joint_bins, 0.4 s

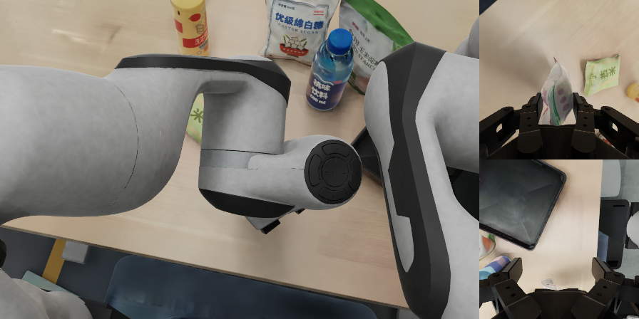R joints 0 -41 -1 -154 1 112 45, 326 -253 306, -1 2 -100, -100 1 1, 85. L joints -28 -2 -23 -150 36 142 95, 308 -44 133, 29 24 -93, 59 72 37, 38. Camera -21 -70 1031, 36 8 -93, 21 -98 0

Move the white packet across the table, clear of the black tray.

128 128 128 128 128 128 128 255 128 108 128 108 109 123 112 114
